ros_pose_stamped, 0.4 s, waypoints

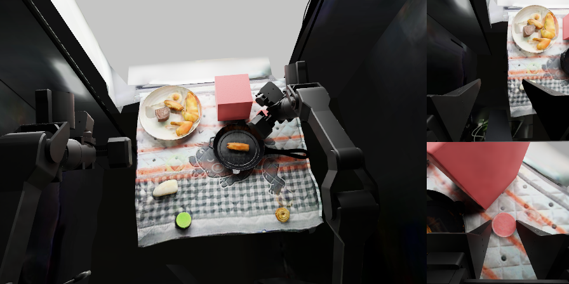R 560 -188 21, 37 32 -87, 66 -75 0, 42. L 398 246 178, 34 0 -94, 0 -100 0, 75. Camera 150 -5 765, 41 -2 -91, -8 -100 -1
right_pose: {position: {x: 0.5602, y: -0.1877, z: 0.0210}, orientation: {x: -0.906, y: -0.339, z: -0.236, w: 0.089}}
right_gripper: {position: 0.0423}
left_pose: {position: {x: 0.3980, y: 0.2459, z: 0.1776}, orientation: {x: 0.985, y: -0.002, z: 0.173, w: 0.002}}
left_gripper: {position: 0.0754}

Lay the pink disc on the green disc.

right_pose: {position: {x: 0.5589, y: -0.1889, z: 0.0281}, orientation: {x: -0.906, y: -0.339, z: -0.237, w: 0.089}}
right_gripper: {position: 0.0382}
left_gripper: {position: 0.0761}
